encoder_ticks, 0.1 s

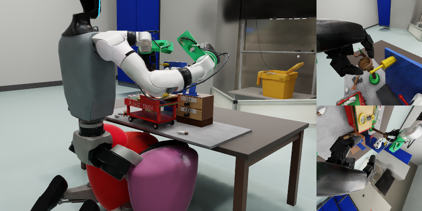R joints -21 -43 -6 18 21 -21 33, 323 -176 290, 12 90 -41, 68 22 70, 59, tips -1 51 135, -3 119 128, -42 41 60. L joints -89 23 -77 49 -42 81 15, 425 146 226, 10 -1 -100, -84 -54 -8, 45, tips 2 -59 131, -2 -114 128, -42 -40 59. Camera -521 -933 352, 66 72 -20, 74 -67 0
1804,1560,1977,2254,2281,1805,2422,59,-1,51,135,-3,119,128,-42,41,60,1031,2306,1172,2601,1575,2973,2221,45,2,-59,131,-2,-114,128,-42,-40,59

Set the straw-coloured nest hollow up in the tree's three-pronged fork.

1804,1560,1977,2254,2281,1805,2422,65,-1,51,135,-3,118,128,-42,41,60,1031,2304,1177,2599,1574,2979,2232,49,2,-59,131,-2,-114,128,-42,-40,59
